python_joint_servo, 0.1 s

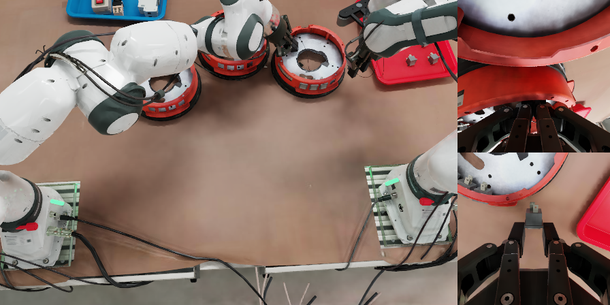R joints 33 -15 -15 -159 -6 141 -4, 334 -402 113, -7 0 -100, 46 -89 -3, 24. L joints -62 64 8 -63 -41 155 -107, 470 -240 50, 13 -55 -83, 96 -13 24, 0. Camera -249 8 1085, 34 -2 -94, -7 -100 0
right.servo_j([0.574, -0.261, -0.257, -2.778, -0.100, 2.454, -0.064])
right.gripper.move(0.024)
left.servo_j([-1.082, 1.110, 0.133, -1.091, -0.715, 2.713, -1.860])
left.gripper.move(0.000)

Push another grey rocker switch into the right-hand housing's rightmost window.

right.servo_j([0.589, -0.427, -0.172, -2.915, -0.152, 2.478, 0.023])
right.gripper.move(0.000)
left.servo_j([-1.082, 1.116, 0.134, -1.121, -0.711, 2.695, -1.855])
